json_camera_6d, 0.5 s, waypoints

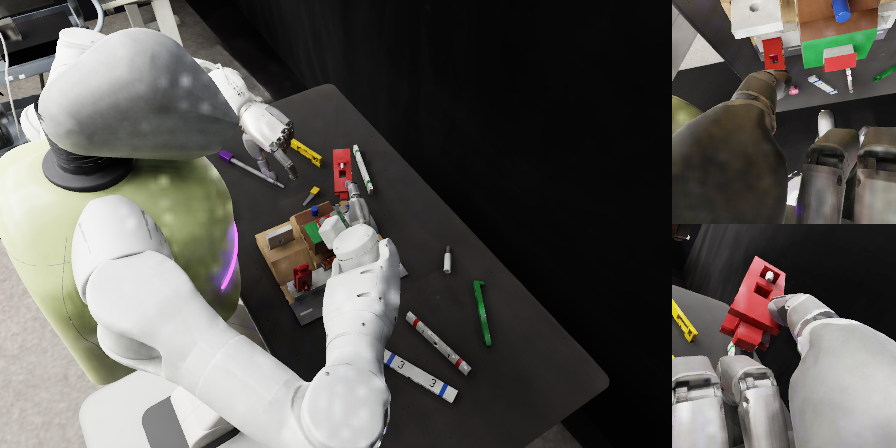R 23 -73 993, -29 -88 38, 13 -43 -89, 24, tips -41 -76 199, -38 -107 197, -20 -74 103, 1 -77 96, 20 -84 87. L -116 -110 1088, 36 77 53, 83 0 -56, 39, tips -48 69 201, -45 116 201, -20 74 102, 0 76 96, 18 82 86. Camera 1023, 0 -60 -80
{"right": {"position": [0.023, -0.073, 0.993], "rotation": [-0.947, 0.209, -0.243, 0.135, -0.428, -0.894], "gripper": 0.024, "thumb": [-0.041, -0.076, 0.199], "index": [-0.038, -0.107, 0.197], "middle": [-0.020, -0.074, 0.103], "ring": [0.001, -0.077, 0.096], "little": [0.020, -0.084, 0.087]}, "left": {"position": [-0.116, -0.110, 1.088], "rotation": [0.432, -0.639, 0.636, 0.828, 0.000, -0.561], "gripper": 0.039, "thumb": [-0.048, 0.069, 0.201], "index": [-0.045, 0.116, 0.201], "middle": [-0.020, 0.074, 0.102], "ring": [0.000, 0.076, 0.096], "little": [0.018, 0.082, 0.086]}}

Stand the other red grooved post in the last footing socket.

{"right": {"position": [0.062, -0.044, 1.017], "rotation": [-0.838, 0.546, -0.003, -0.331, -0.513, -0.792], "gripper": 0.000, "thumb": [-0.041, -0.076, 0.199], "index": [-0.038, -0.107, 0.197], "middle": [-0.020, -0.074, 0.103], "ring": [0.001, -0.077, 0.096], "little": [0.020, -0.084, 0.087]}, "left": {"position": [-0.116, -0.110, 1.088], "rotation": [0.432, -0.639, 0.637, 0.827, -0.001, -0.562], "gripper": 0.041, "thumb": [-0.048, 0.070, 0.201], "index": [-0.045, 0.116, 0.201], "middle": [-0.020, 0.074, 0.102], "ring": [0.000, 0.076, 0.096], "little": [0.018, 0.082, 0.086]}}
